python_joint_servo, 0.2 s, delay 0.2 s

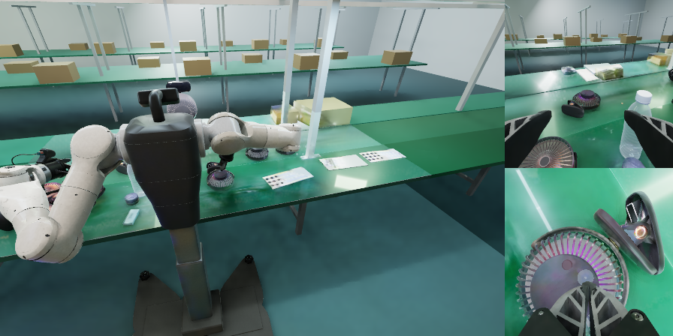R joints -60 -16 40 -116 32 52 37, 340 -227 77, 16 30 -94, 87 -49 -1, 0. L joints 147 -70 -159 -125 -47 19 -58, 258 396 283, 88 -39 -26, -40 -92 1, 82. Camera -762 -80 813, 80 -23 -55, -28 -96 1
right.servo_j([-1.044, -0.276, 0.696, -2.029, 0.564, 0.902, 0.648])
right.gripper.move(0.000)
left.servo_j([2.559, -1.229, -2.774, -2.184, -0.820, 0.325, -1.011])
left.gripper.move(0.082)

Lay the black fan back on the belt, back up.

right.servo_j([-1.072, -0.215, 0.722, -2.108, 0.626, 0.912, 0.607])
right.gripper.move(0.051)
